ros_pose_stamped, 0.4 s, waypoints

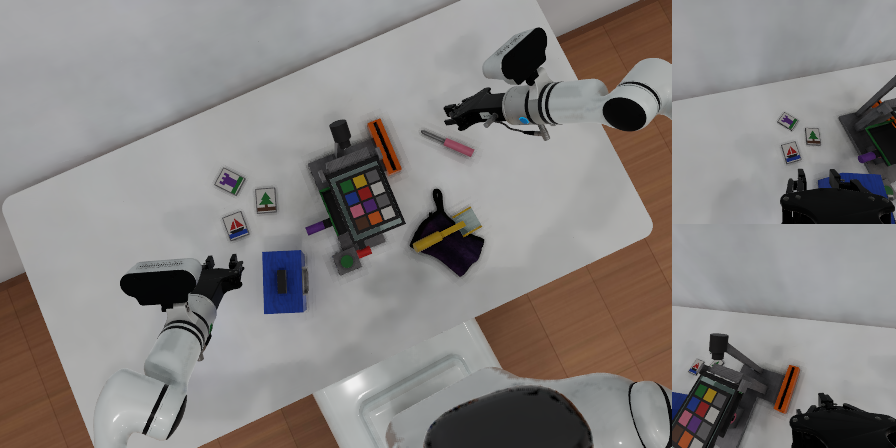R 458 -239 174, 43 37 -82, 34 -91 -23, 0. L 392 221 180, 44 -28 -85, -37 -92 12, 34. Camera 275 76 1087, 10 -6 -99, -44 -90 1
right_pose: {position: {x: 0.4575, y: -0.2394, z: 0.1739}, orientation: {x: -0.945, y: -0.136, z: -0.250, w: 0.160}}
right_gripper: {position: 0.0000}
left_pose: {position: {x: 0.3920, y: 0.2214, z: 0.1801}, orientation: {x: 0.948, y: -0.165, z: 0.251, w: 0.106}}
left_gripper: {position: 0.0344}

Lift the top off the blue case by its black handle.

right_pose: {position: {x: 0.4436, y: -0.1623, z: 0.1922}, orientation: {x: -0.973, y: -0.095, z: -0.195, w: 0.078}}
left_pose: {position: {x: 0.3292, y: 0.1717, z: 0.1719}, orientation: {x: 0.969, y: -0.195, z: 0.148, w: 0.042}}
left_gripper: {position: 0.0343}
